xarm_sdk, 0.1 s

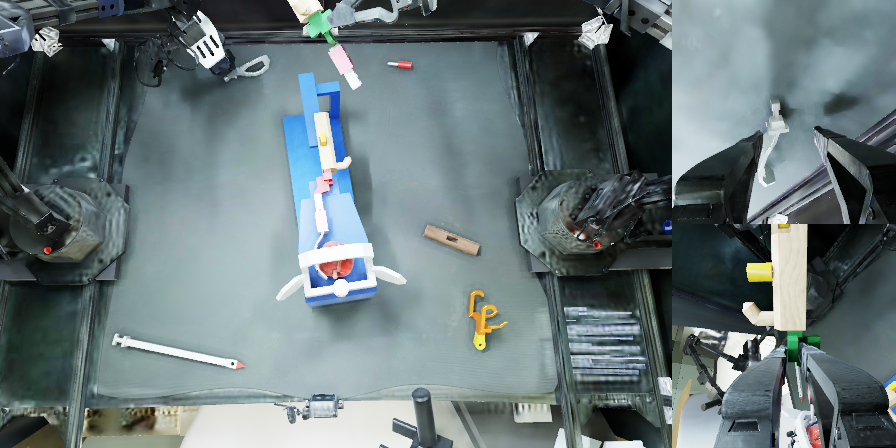R 150 -28 397, -15 94 -31, 58 -17 -80, 8. L 349 194 29, 3 -21 -98, 85 52 -9, 40. Camera -198 -18 812, 25 -1 -97, -2 -100 1
right.set_servo_cartesian([150.2, -27.7, 396.7, -111.1, -31.5, 20.3])
right.set_gripper_position(109)
left.set_servo_cartesian([348.9, 194.0, 28.8, -174.7, 10.9, 122.8])
left.set_gripper_position(560)

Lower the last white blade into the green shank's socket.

right.set_servo_cartesian([150.2, -27.7, 396.5, -111.1, -31.5, 20.3])
right.set_gripper_position(0)
left.set_servo_cartesian([345.1, 188.8, 17.8, -174.8, 10.9, 121.3])
left.set_gripper_position(547)
